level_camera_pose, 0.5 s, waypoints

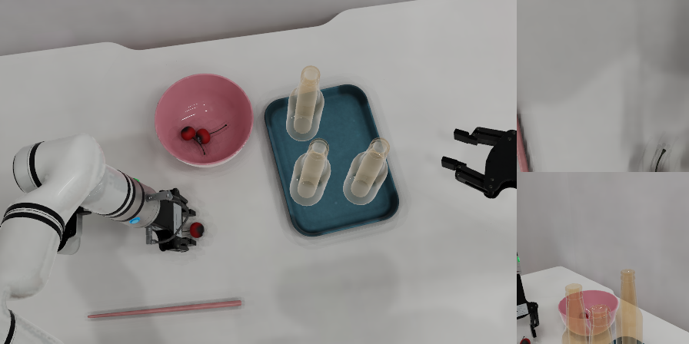R 259 839 306, -85 31 44, 46 0 89, 35. L -107 1003 244, 34 94 2, -5 0 100, 38. Camera 1033, 0 95 31, 100 0 0
R565710327415531544546500589035 L473751311534594502495500600038

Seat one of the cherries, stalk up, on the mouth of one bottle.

R565710327415531544546500589034 L475754311536593499502500600038
